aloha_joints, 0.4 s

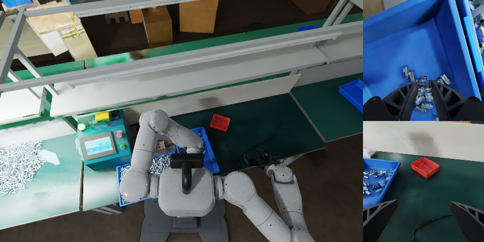R joints 5 50 -30 -121 51 8 34, 262 -407 221, 76 33 -56, 39 -92 -1, 80. L joints 163 99 -131 -102 -13 2 -38, 268 -46 79, 0 0 -100, 9 100 0, 26. Camera -166 8 1314, 52 2 -85, 1 -100 -1
[2.845, 1.732, -2.292, -1.777, -0.230, 0.033, -0.655, 0.33, 0.083, 0.872, -0.528, -2.114, 0.891, 0.133, 0.599, 1.00]

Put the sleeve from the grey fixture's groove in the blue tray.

[2.881, 1.745, -2.272, -1.749, -0.219, 0.035, -0.640, 0.00, 0.083, 0.872, -0.528, -2.114, 0.891, 0.133, 0.599, 1.00]
